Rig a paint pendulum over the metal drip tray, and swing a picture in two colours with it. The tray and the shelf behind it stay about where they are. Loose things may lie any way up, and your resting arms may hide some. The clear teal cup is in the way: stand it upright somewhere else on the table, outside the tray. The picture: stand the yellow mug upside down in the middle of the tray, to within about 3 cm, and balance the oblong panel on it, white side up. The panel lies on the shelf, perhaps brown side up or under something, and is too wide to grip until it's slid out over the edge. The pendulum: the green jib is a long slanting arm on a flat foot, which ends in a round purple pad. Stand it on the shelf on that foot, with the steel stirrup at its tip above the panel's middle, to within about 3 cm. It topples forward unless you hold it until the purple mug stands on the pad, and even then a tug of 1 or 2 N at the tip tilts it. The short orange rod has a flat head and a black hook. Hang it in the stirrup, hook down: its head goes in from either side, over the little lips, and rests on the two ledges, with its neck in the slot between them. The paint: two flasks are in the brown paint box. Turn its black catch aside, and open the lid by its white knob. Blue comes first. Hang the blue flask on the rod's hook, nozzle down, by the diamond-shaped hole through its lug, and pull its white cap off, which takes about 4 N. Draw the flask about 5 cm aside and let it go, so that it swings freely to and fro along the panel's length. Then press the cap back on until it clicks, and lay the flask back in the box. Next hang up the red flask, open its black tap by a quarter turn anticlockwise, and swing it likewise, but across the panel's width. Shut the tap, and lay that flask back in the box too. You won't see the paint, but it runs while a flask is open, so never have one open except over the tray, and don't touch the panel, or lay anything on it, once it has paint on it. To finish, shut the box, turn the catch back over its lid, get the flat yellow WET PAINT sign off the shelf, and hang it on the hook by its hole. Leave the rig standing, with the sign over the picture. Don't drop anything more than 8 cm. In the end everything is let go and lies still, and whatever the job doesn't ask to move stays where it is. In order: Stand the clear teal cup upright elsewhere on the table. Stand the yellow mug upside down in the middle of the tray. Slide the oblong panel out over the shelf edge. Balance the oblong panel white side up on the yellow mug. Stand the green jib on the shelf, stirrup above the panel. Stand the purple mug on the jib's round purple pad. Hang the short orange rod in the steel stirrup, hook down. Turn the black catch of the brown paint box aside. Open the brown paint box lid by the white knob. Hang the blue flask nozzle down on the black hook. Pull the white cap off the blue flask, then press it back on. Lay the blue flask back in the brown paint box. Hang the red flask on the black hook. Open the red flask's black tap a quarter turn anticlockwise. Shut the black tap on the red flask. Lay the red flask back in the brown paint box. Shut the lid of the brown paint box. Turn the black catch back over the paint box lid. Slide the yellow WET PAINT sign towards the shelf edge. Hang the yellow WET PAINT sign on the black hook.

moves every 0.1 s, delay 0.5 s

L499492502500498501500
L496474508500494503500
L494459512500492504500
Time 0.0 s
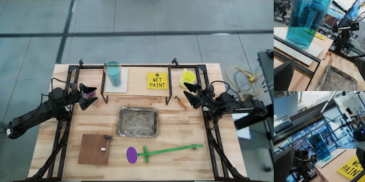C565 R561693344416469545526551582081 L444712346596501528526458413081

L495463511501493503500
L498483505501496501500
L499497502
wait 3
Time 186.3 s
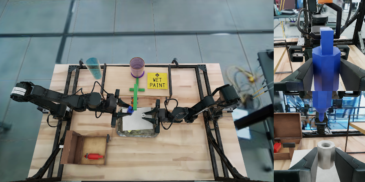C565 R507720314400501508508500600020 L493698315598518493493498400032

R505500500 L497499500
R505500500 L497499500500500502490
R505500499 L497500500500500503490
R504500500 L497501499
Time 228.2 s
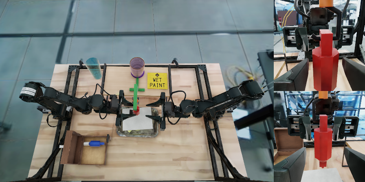C565 R511698315400501507507499600050 L499698315600500492492499400045

L491505500501501506500
L493503500501501505500
L494505501501500506500
L495505501500499507500
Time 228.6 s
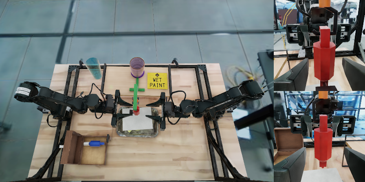C565 R511698315400501507507499600050 L494699316600503492492499400045

L495505501500500507500
L496504501500500506500
L496503501500500505500
L496503500501500505500
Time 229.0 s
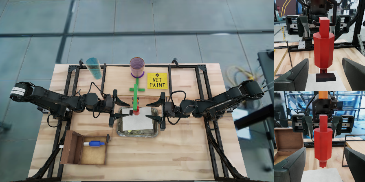C565 R511698315400501507507499600050 L490701316599512492492499400045

L497502500501500504500
L498502501500500504500
L497503500500500504500
L496503500500500505500
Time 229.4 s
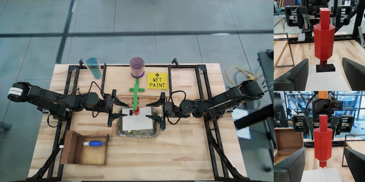C565 R511698315400501507507499600050 L488702317598521492492499400045

L496503500501500505500
L496502501500500505500
L496504501500500505500
L496503500500500505500
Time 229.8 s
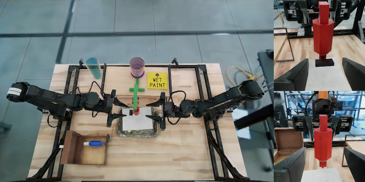C565 R511698315400501507507499600050 L487704317596527492492499400045

L497503500501500504500
hold
hold
hold
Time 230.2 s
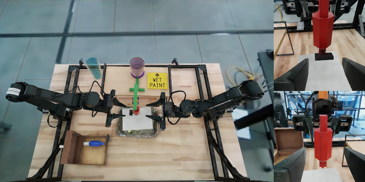C565 R511698315400501507507499600050 L486705317594534493492499400045

hold
R494500500 L505500500500499500500
R488499500 L510502498500498499500
R485500501 L512502498
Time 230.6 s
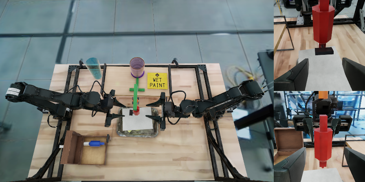C565 R511698315400501507507499600050 L485706317592538493492500400045

R490499501 L507502500
R490500501500499500500 L507502500500499500500
R488499501 L510503499500498499500
R485500501 L512503499
R491500500 L507501499
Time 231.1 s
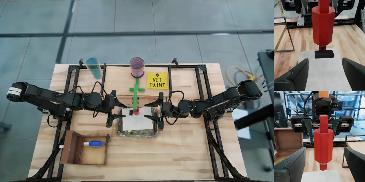C565 R508698315400501508508499600050 L487707316593537494494500400045

R491500500 L503500500
R487499501501499500500
R485499501
R491500500
